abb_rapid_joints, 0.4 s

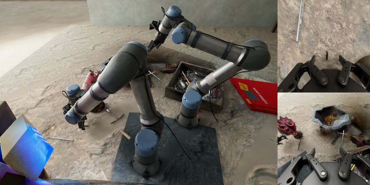R joints -71 -55 -112 -76 82 15, 380 -270 409, 47 2 -88, 2 -100 -1, 88. L joints -64 -106 -122 -43 90 -25, 488 309 20, 0 0 -100, 77 -64 0, 87. Camera -307 589 892, 55 -56 -62, -72 -69 -1
T_ROB_R: MoveAbsJ [-71.3,-54.9,-112.3,-75.8,82.5,15.1], vmax, fine, tool0;
T_ROB_R: g_MoveTo 87.6;
T_ROB_L: MoveAbsJ [-64.1,-105.5,-121.8,-42.7,90.4,-25.0], vmax, fine, tool0;
T_ROB_L: g_MoveTo 87.1;

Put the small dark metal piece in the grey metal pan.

T_ROB_L: MoveAbsJ [-64.1,-105.6,-121.8,-42.6,90.4,-25.0], vmax, fine, tool0;
T_ROB_L: g_MoveTo 43.9;
